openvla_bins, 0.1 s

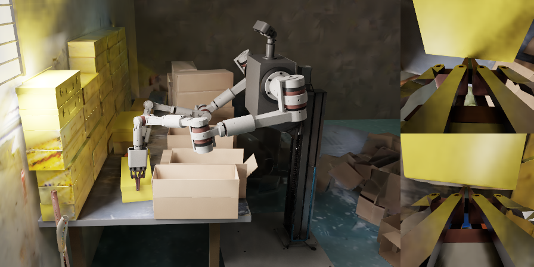R -357 148 2121, -22 97 3, -93 -20 -32, 0. L -292 250 1763, -5 96 29, 97 -2 25, 0. Camera 922, 0 -94 -34

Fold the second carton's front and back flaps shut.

127 126 128 128 128 128 0 128 127 127 128 128 128 0
